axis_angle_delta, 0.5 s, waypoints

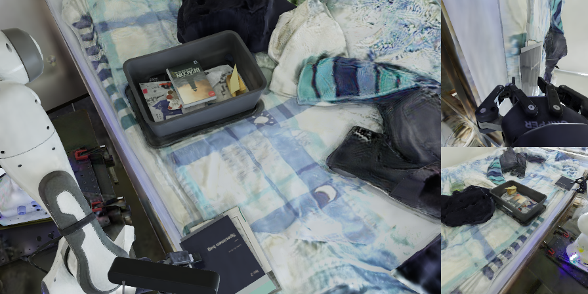R 309 -445 79, 86 0 -51, 51 -2 86, 55. Camera 252 -745 1173, 20 45 -87, 92 -40 0

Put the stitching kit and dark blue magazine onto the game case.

position: -0.8 -1.0 -1.2; rotation: -0.69 0.69 0.21 1.6; gripper: 5.4
